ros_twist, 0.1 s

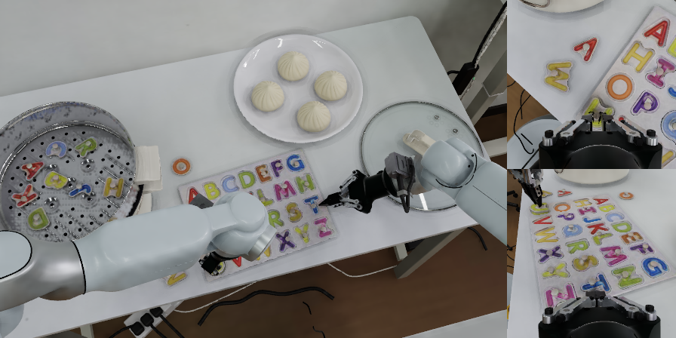R 462 -220 14, 18 69 -70, 97 -24 0, 0. L 393 40 29, 8 17 -98, 64 -76 -8, 8. Camera 118 33 1071, 40 -11 -91, -26 -96 0

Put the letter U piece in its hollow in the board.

right_twist: {linear: {x: 0.000, y: 0.000, z: 0.000}, angular: {x: 0.00, y: 0.00, z: 0.00}}
right_gripper: {position: 0.000}
left_twist: {linear: {x: 0.000, y: 0.002, z: -0.006}, angular: {x: 0.00, y: 0.00, z: 0.00}}
left_gripper: {position: 0.000}
